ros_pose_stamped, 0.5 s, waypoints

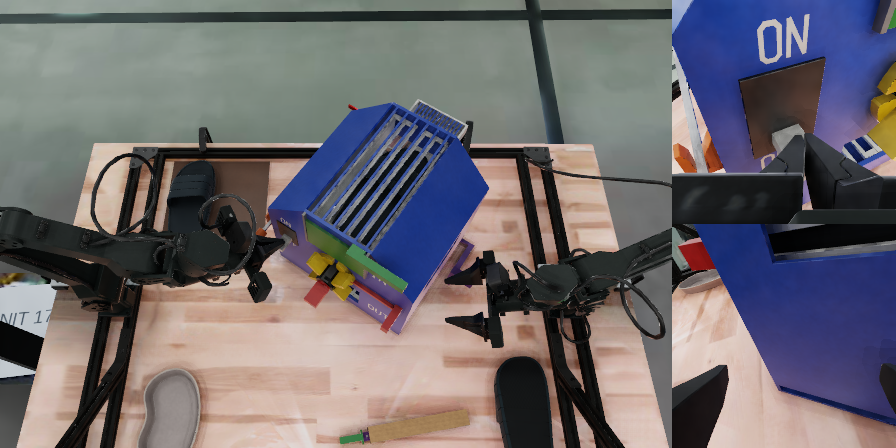R -25 -209 113, 3 94 -34, 96 -13 -27, 80. L 67 114 168, 44 -79 -43, -87 -49 0, 0. Camera -299 -2 1020, 43 1 -90, 1 -100 -1
right_pose: {position: {x: -0.0249, y: -0.2085, z: 0.1128}, orientation: {x: -0.664, y: -0.481, z: -0.349, w: 0.454}}
right_gripper: {position: 0.0798}
left_pose: {position: {x: 0.0667, y: 0.1139, z: 0.1682}, orientation: {x: 0.728, y: -0.427, z: 0.463, w: 0.270}}
left_gripper: {position: 0.0000}

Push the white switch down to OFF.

right_pose: {position: {x: -0.0249, y: -0.2085, z: 0.1129}, orientation: {x: -0.664, y: -0.480, z: -0.349, w: 0.454}}
left_pose: {position: {x: 0.0468, y: 0.1176, z: 0.1785}, orientation: {x: 0.754, y: -0.413, z: 0.447, w: 0.245}}
left_gripper: {position: 0.0400}
